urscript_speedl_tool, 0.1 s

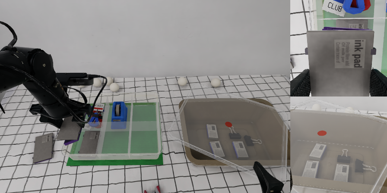R 293 401 163, -10 33 94, 99 -3 12, 100. L -216 411 293, 0 99 11, 100 0 -1, 56. Camera 546, -2 73 69, 100 3 0

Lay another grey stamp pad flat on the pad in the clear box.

speedl(in_tool([0.000, 0.000, 0.000, 0.00, 0.00, 0.00]), a=5) # right
rq_move(0) # right
speedl(in_tool([-0.007, 0.005, 0.114, 0.00, 0.00, 0.00]), a=5) # left
rq_move(130) # left
